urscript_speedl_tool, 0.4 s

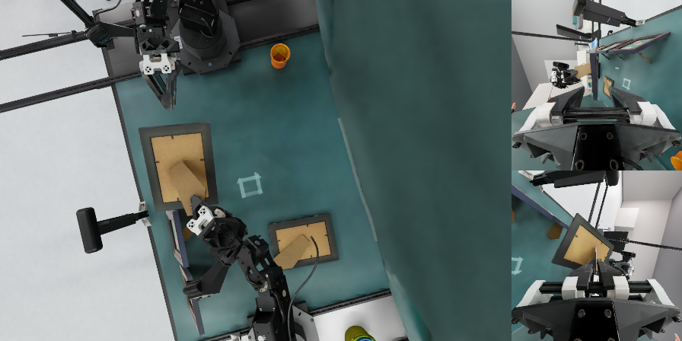R -117 601 -35, -68 43 60, -34 -90 26, 2. L -173 601 164, 5 43 -90, -14 90 42, 53. Camera 940, 0 100 4, 100 0 0

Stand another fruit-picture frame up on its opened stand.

speedl(in_tool([0.000, 0.000, 0.000, 0.00, 0.00, 0.00]), a=5) # right
rq_move(255) # right
speedl(in_tool([0.002, -0.006, 0.128, -0.02, -0.01, -0.03]), a=5) # left
rq_move(50) # left
